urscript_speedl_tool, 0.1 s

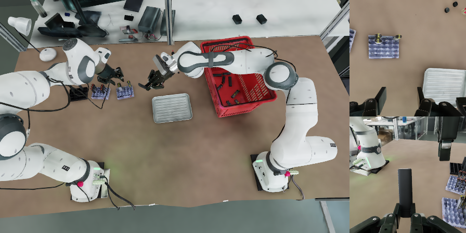R -167 938 602, -78 50 -38, -44 0 90, 20. L -332 910 624, 28 95 14, 92 -30 23, 52. Camera 1166, -1 91 41, 100 1 0

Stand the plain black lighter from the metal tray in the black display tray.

speedl(in_tool([-0.002, -0.005, -0.001, 0.00, 0.00, 0.00]), a=5) # right
rq_move(255) # right
speedl(in_tool([-0.135, 0.194, -0.071, -0.39, 0.06, -0.35]), a=5) # left
rq_move(104) # left
